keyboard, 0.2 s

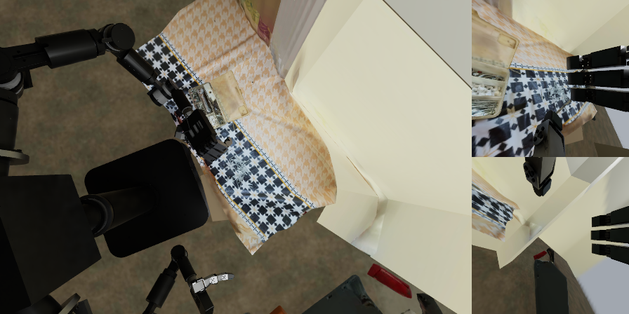R -2 1005 -467, 86 39 34, -38 3 93, 114, tips -112 -40 144, -161 -174 131, -136 -196 131, -109 -214 123. L -94 1074 89, 42 91 -4, 86 -41 -31, 38, tips -111 64 132, -110 113 126, -83 128 126, -58 146 124. Camera 1200, 0 100 4, 100 0 0

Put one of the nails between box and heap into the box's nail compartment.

L> a15 f21 w40 i8 e4 j4 x1
